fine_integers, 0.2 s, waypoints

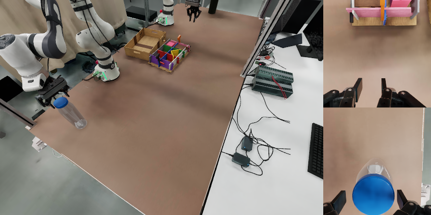R 125 -992 242, -1 -1 -100, -1 -100 1, 89. L 381 280 214, -1 -10 -99, -100 8 0, 38. Camera 852 -1152 858, -30 50 -81, 88 48 -2
12521,-99200,24210,31303,-196,-91,8880,38069,28013,21361,20778,-22457,1052,3776

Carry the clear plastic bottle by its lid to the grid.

12625,-99600,23911,31393,-208,74,8880,38087,27996,21374,20805,-22438,1050,3819
